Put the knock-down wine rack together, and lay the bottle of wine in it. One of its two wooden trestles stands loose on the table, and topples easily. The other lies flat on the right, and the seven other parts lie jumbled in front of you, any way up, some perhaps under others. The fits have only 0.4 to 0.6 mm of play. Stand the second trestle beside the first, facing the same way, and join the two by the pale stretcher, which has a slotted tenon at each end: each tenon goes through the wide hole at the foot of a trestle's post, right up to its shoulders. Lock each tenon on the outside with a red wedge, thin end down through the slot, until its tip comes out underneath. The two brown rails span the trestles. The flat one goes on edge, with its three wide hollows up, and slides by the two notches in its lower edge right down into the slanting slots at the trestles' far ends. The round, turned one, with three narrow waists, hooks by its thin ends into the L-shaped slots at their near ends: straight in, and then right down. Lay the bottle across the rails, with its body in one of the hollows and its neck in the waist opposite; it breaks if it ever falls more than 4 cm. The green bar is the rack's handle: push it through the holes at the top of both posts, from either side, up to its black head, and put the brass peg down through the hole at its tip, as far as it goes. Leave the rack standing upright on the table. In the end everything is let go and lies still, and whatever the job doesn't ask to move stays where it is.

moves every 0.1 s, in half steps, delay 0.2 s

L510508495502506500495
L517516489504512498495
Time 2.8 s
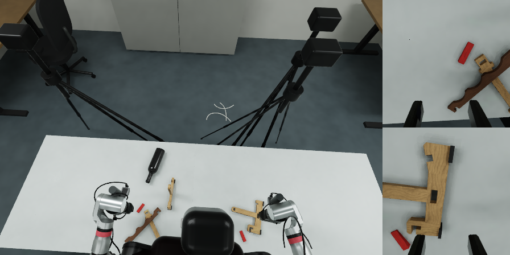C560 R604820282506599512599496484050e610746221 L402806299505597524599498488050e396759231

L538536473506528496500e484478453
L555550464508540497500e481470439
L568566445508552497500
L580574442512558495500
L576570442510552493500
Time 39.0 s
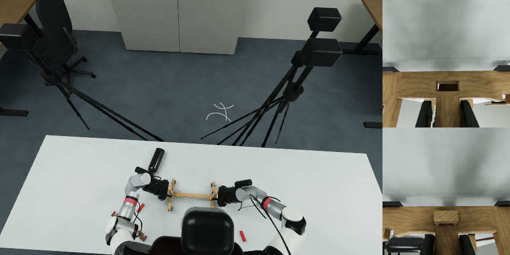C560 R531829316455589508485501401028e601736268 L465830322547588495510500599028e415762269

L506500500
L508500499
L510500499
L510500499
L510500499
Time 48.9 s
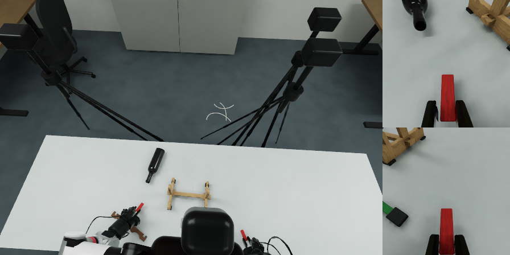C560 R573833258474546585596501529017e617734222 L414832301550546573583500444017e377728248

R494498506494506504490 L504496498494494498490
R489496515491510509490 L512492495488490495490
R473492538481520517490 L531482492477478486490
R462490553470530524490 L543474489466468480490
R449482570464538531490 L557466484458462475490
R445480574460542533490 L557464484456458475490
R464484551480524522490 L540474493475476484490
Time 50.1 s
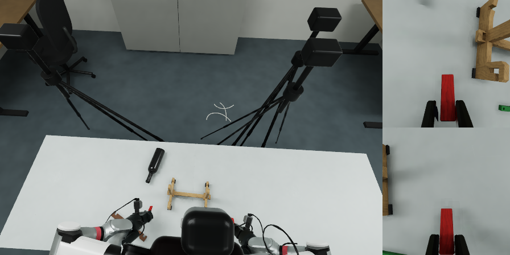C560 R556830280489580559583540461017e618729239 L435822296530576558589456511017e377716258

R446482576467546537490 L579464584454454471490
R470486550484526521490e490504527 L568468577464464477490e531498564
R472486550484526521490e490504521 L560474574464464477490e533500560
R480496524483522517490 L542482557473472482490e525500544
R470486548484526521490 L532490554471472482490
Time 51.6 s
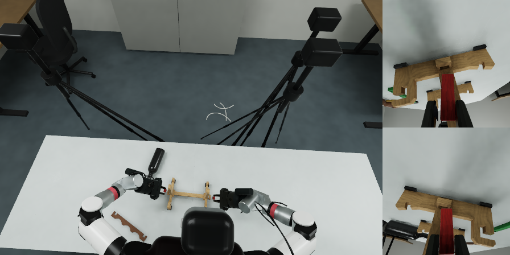C560 R531821314457588520491518402017e608730263 L455820324545589509517482597017e392726281

R484510503 L518514495
R494502502e498510496 L506504498
Re500508494
hold
hold
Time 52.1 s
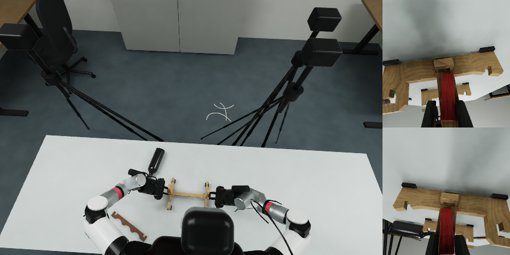C560 R526823316454587520486515402017e605734265 L459824324547588508512485598017e395731282

hold
R502504500 L498504498498502498490
R502506500500498502490 L498508498
R500508500 L500508498
R500508500 L502506498
R500508500 L502508498
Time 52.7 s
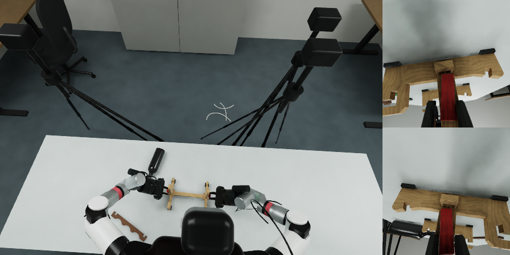C560 R526824316453586519487515402017e604735264 L458825324547588507512486598017e396732282

R500508500 L502508498
R500504498 L502506496
R500502494 L499504492
R499502492 L499504490
R499504488 L499504488
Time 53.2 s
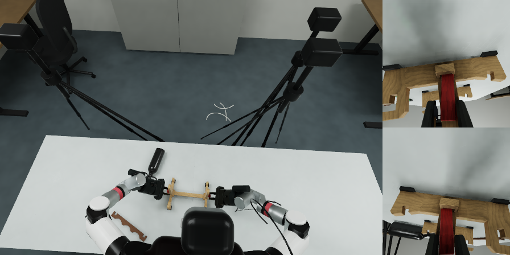C560 R526825316453586520486515402017e604737264 L459826324547588507512486598017e396733282

R500506494492500501490 L498506494494500500490
R500506500486500501490 L498506502488500501490
R501504510486500501490 L502508506484500501490
R501506512486500501490 L503508508484500501490
R501508512488502501490 L503510508488500501490
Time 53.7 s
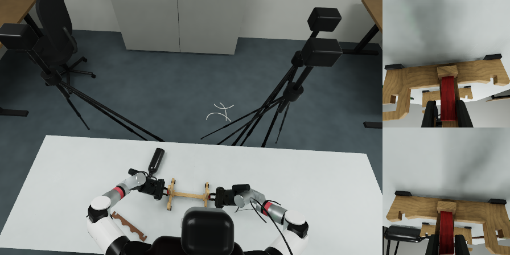C560 R526827315453587512487507401017e603738265 L458827324547588500512493599017e399734283

R501508510492502503490 L503510508492500501490
R500504506 L500506504
hold
hold
hold
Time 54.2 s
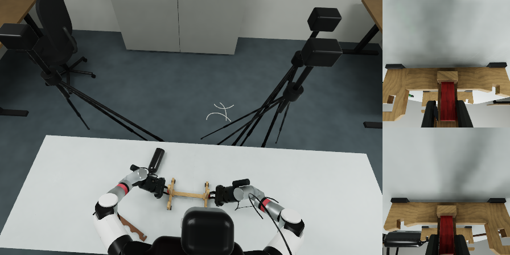C560 R526828317452587507486501401017e600740267 L459829325547588494512500599017e404738286

R502510500 L500510500
R500518500 L498520500
R502520500 L498522500
R502518500 L498520498
R504516498 L498512498
R506512498 L498510498
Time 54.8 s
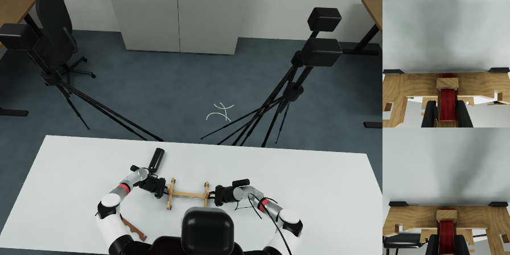C560 R525831318451587507486501401017e598742266 L459832325547588494513500599017e406739286

R506508498 L496508498
R506508498 L496508498
R506508498 L498508498
R506508498 L498508498
R506508498 L496508498
R506508498 L496508498
R504504498 L498504498
R500500500500500500490 L498502500500500500490
R500500500500498500514 L498502500500500500514
R502500500500500500512 L498502500500500500512
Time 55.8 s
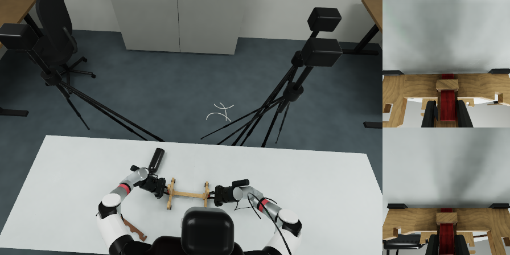C560 R525831318451587507486501401017e598743266 L459832325547588494513500599017e406740286

R500500500500500500509 L498502500500500500509
hold
hold
hold
R510488499 L494490498
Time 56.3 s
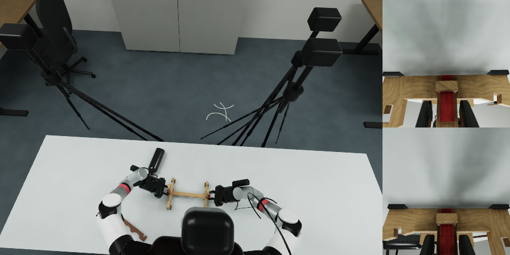C560 R525831318451587507486500401027e599741266 L458832326547588494513500599027e405739286

R522478498 L484482499
R551464486504490494500 L455470491503502508517
R572454471507478487500 L436462481505504514517
R587462455514458477500 L422480448513510533509
R592474441520444468500 L418500418520516551500
R593478433520438466500 L425504403520522553500
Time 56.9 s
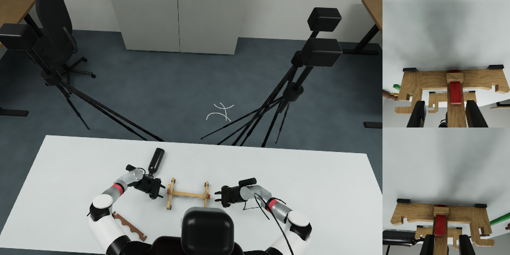C560 R537824313456590505499505400027e605734263 L449827322539592496515498599043e398732284

R553486460511464481500 L456498443512514531500
R553486462508466479500 L462500451510514525500
R538490471507472483500 L463500461512510525500e485482483
R557486462508464479500e518472479 L457502441512514529500e482492477
R540490471507472485500e513482481 L463502455512510525500
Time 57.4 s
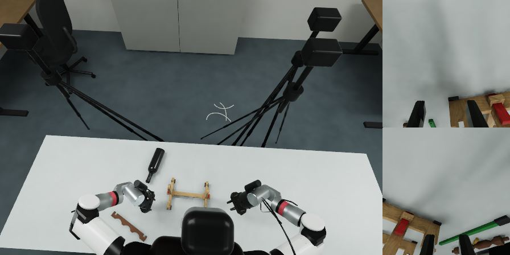C560 R556819300478597502543512411027e613721259 L433828303502600507531493595044e389716280

R557488460508466477500 L453506433511512533500
R538490471507472483500 L462504453510508527500
R547488464505470482500 L455506429513514533500
R565484453508456473500 L429506415520518551500
R557486458506464477500 L436510394514518549500
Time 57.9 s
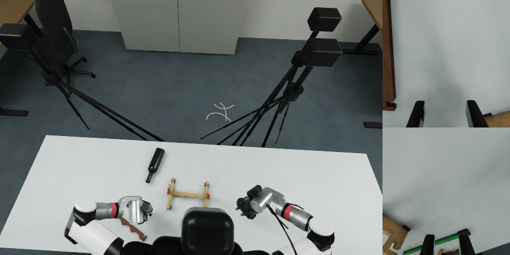C560 R569816291493600505570508429027e616714255 L421829291474594522543491590044e386719275

R532490474503480488500 L447510408513516543500e503582464
R515496487502490494500 L463508435508512529500e499566460
R506500494 L480506451503506516500
L491502483503502508500
L497502490
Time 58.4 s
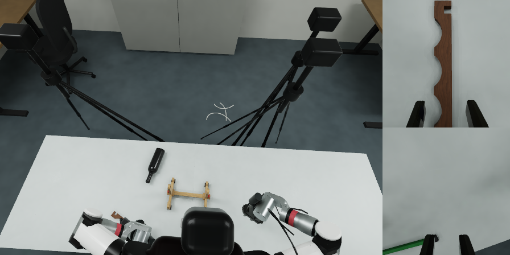C560 R577814285504600508582501443027e618709251 L408830273448577538556497583044e387732270

hold
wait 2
L496512500
L494522502
L490540505
L488554507
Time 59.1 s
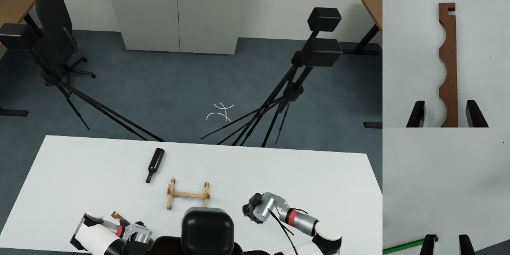C560 R577814285504600508582501443027e618709251 L407832272447576537556498583044e387735268

L490544505e505524484
L494532502e501518482
L496516500500500500460
L500504502500500500460
L502500502500500500470
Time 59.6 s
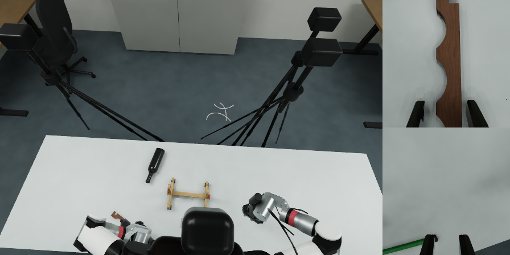C560 R577814285504600508582501443027e618709251 L405841273447576537556498583038e388739267

L502500502500502500470
L500500502500502500470
L500484500
L500466500
L498456502
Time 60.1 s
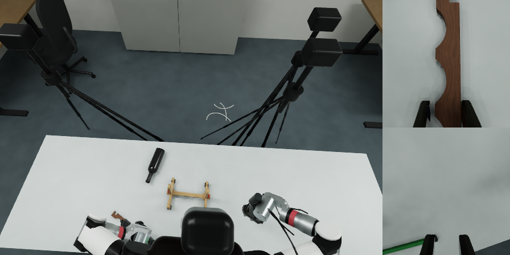C560 R577814285504600508582501443027e618709251 L406841273447576537556498583031e388739266

L498456504
L498474504
L498490504
L498498504
L498498504
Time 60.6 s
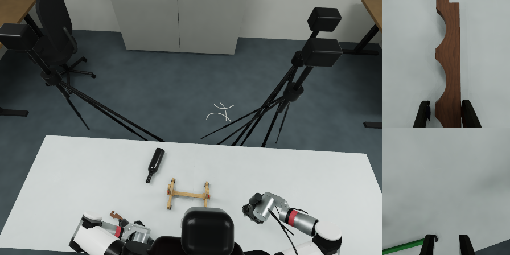C560 R577814285504600508582501443027e618709251 L406833273447576537556498583031e386734267

L498498504
L498498504
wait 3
R492490507500496500500 L507494489502508500490
R487482515500490500500 L517490481504516500490
R465458541500478502500 L532480445508534503490
R450438558500468502500 L549470426514550505490
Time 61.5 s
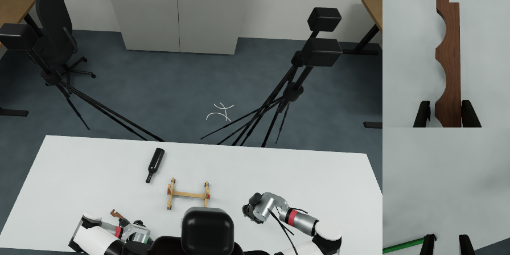C560 R577813286504600507584500446027e617709254 L407832273449575542561496579031e386736264

R438420577504458502500 L563466405512562505490e500556416
R432412579504452502500 L569462407515568507490e499552402
R419410576504448502500 L566460413517564511490
R413412569502444502500 L567460435519564513490
R402418553502436502500 L572458465523564514490e512528445
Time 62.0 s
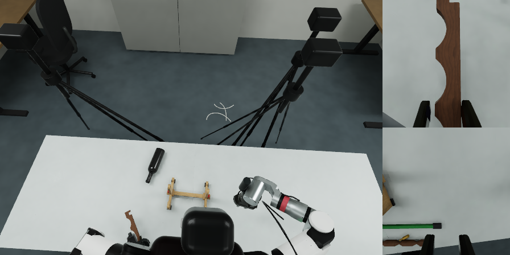C560 R564796299502600508598500479027e611710264 L420822258475563574592492538031e386746251

R397422542502432502500e425506576 L573458483525564518490e502512446
R391432522502430502500e421502570 L570460501530560522490
R388442510502432504500 L571460515532558522490
R391456488500430502500 L574458519534556524490e499500492
R392468472500430500500 L572456521536556525490e498496496
